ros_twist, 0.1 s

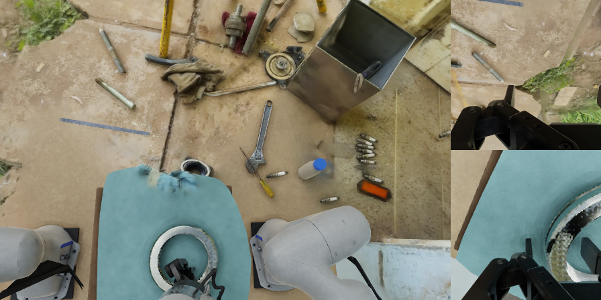R -70 -90 372, 10 -15 -98, 86 50 1, 56. L 348 411 388, 48 0 -88, 2 100 1, 88. Camera 27 -78 1029, 27 -11 -96, -3 -99 11

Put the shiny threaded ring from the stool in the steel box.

right_twist: {linear: {x: 0.004, y: 0.000, z: -0.017}, angular: {x: 0.00, y: 0.00, z: 0.00}}
right_gripper: {position: 0.056}
left_twist: {linear: {x: 0.000, y: 0.000, z: 0.000}, angular: {x: 0.00, y: 0.00, z: 0.00}}
left_gripper: {position: 0.088}
